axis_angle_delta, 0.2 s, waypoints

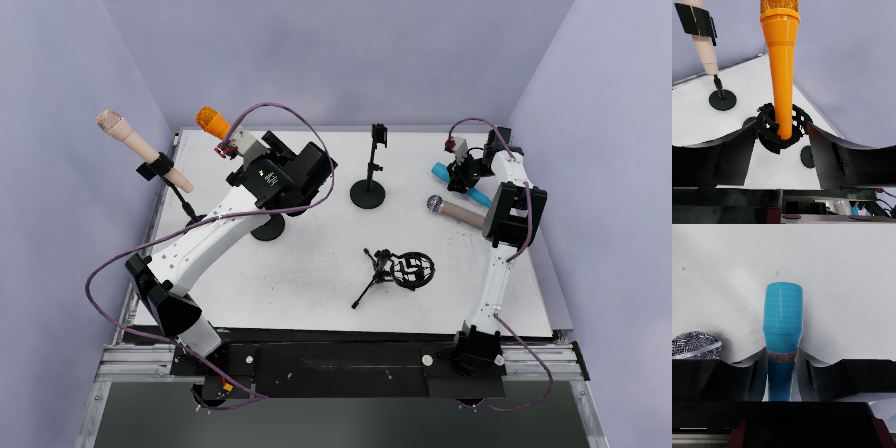R 547 -372 18, 41 49 -77, 78 -63 1, 37. L 346 168 350, 78 57 -26, 63 -66 41, 74. Camera -156 9 966, 50 0 -87, 0 -100 0

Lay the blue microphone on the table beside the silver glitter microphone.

right position: -0.7 0.0 -0.9; rotation: -0.30 0.89 0.36 1.7; gripper: 0.0
left position: 1.1 1.8 1.3; rotation: -0.08 -0.80 0.60 5.0; gripper: 7.5
